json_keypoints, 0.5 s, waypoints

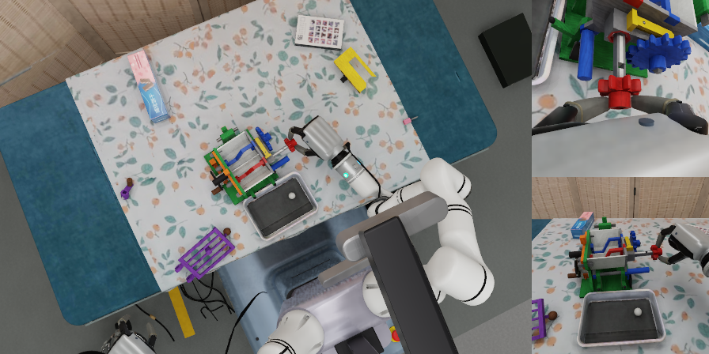R 435 -98 103, 30 67 -68, 86 11 49, 17, tips -11 76 129, -9 118 135, -17 87 82, -34 86 77, -53 91 74. L 179 479 152, 58 -18 -79, 74 52 43, 48, tips -5 61 135, -4 130 143, 7 85 85, 25 87 81, 44 93 78. Camera 255 77 1385, 10 -5 -99, -44 -90 0
{"right": {"points": [399.3, -178.3, 184.9, 419.1, -100.4, 93.9, 451.2, -96.2, 112.0], "thumb": [-10.9, 76.0, 128.6], "index": [-9.4, 118.3, 135.0], "middle": [-16.5, 86.5, 81.5], "ring": [-34.4, 86.2, 76.8], "little": [-53.4, 91.1, 73.5]}, "left": {"points": [109.5, 500.6, 247.5, 204.6, 496.7, 166.8, 154.2, 461.3, 137.9], "thumb": [-5.4, 60.5, 135.4], "index": [-4.2, 129.9, 143.2], "middle": [7.2, 85.4, 85.2], "ring": [25.1, 86.7, 80.7], "little": [43.6, 92.7, 78.2]}}

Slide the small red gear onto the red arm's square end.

{"right": {"points": [397.4, -168.5, 185.0, 424.7, -89.4, 98.4, 441.9, -87.2, 108.2], "thumb": [-10.9, 75.9, 128.6], "middle": [-16.6, 86.5, 81.6]}, "left": {"points": [109.6, 500.6, 247.6, 206.5, 497.8, 168.1, 152.7, 460.1, 137.1], "little": [43.6, 92.7, 78.1]}}
